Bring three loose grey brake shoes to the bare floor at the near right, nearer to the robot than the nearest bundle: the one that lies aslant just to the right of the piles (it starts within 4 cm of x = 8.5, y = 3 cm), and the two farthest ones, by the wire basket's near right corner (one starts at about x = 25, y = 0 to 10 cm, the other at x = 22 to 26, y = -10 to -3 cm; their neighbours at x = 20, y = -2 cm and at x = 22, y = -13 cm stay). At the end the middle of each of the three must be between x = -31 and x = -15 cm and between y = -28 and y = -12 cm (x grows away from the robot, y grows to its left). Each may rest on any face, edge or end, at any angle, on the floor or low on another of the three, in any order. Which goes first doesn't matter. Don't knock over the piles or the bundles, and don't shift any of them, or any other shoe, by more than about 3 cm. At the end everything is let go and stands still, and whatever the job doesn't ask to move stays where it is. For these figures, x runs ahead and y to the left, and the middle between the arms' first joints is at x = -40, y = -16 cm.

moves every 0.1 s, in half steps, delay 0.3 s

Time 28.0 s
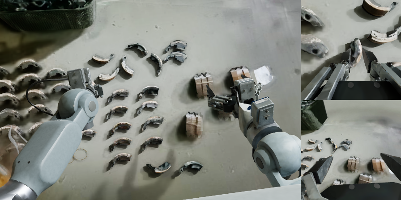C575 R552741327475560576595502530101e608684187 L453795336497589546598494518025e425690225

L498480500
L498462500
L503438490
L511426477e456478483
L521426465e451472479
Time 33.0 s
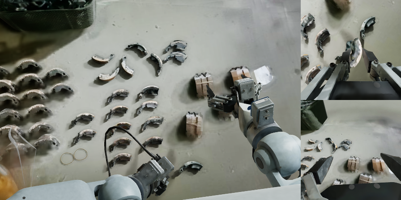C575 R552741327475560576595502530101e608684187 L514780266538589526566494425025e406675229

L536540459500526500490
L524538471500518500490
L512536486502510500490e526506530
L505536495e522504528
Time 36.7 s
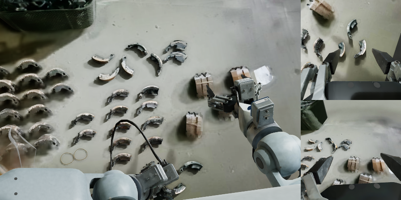C575 R552741327475560576595502530101e608684187 L517769260543589516546494411069e403664244

done
